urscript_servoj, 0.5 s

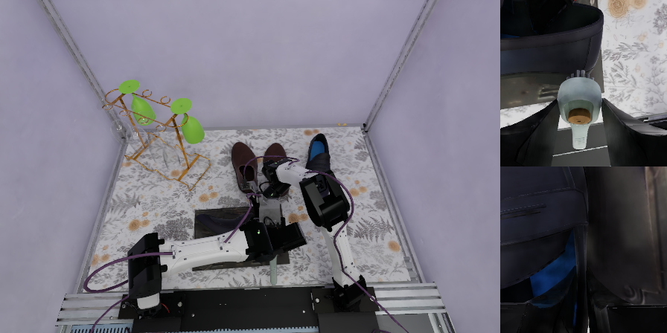R joints 26 133 92 -64 -57 -38, 259 -35 40, -49 69 -54, 58 -21 -79, 8. L joints -76 104 89 -53 -31 -69, 161 -79 143, 59 -16 -79, -6 -99 15, 43. Camera -123 -7 973, 56 -1 -83, -2 -100 0
servoj([0.4519, 2.3226, 1.6129, -1.1151, -0.9911, -0.6562]) # right
rq_move(232) # right
servoj([-1.3272, 1.8198, 1.5576, -0.9303, -0.5471, -1.2026]) # left
rq_move(135) # left

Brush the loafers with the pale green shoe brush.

servoj([0.4593, 2.3245, 1.6034, -1.1210, -0.9581, -0.6590]) # right
rq_move(255) # right
servoj([-1.2872, 1.9091, 1.5172, -0.8666, -0.6344, -1.2177]) # left
rq_move(255) # left
